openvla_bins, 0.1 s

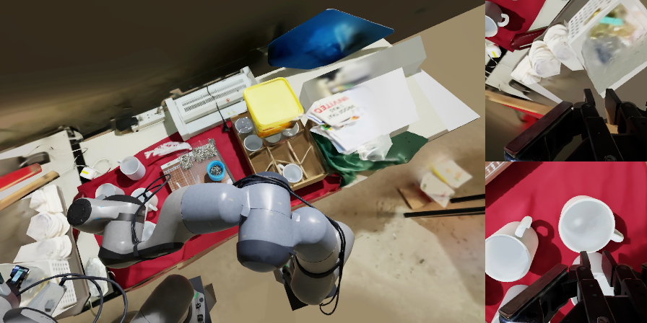R -398 244 1006, 2 35 94, -10 93 -35, 20. L -558 306 678, -46 12 88, -38 87 -32, 20. Camera 1200, 0 -35 -94

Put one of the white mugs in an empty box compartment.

130 132 137 128 128 127 57 128 128 128 128 128 128 58
